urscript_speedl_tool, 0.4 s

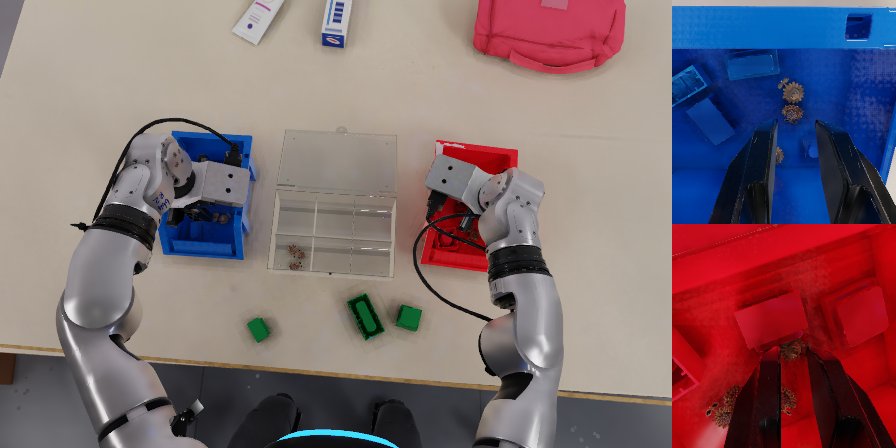R 197 749 268, -15 95 27, 43 -18 88, 14. L -184 720 249, 18 98 -4, -8 -2 -100, 21. Camera 767, 0 95 30, 100 0 0

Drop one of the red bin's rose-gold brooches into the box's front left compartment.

speedl(in_tool([0.004, 0.007, -0.020, 0.00, -0.01, 0.01]), a=5) # right
rq_move(242) # right
speedl(in_tool([-0.014, -0.002, 0.016, 0.00, 0.00, 0.00]), a=5) # left
rq_move(190) # left
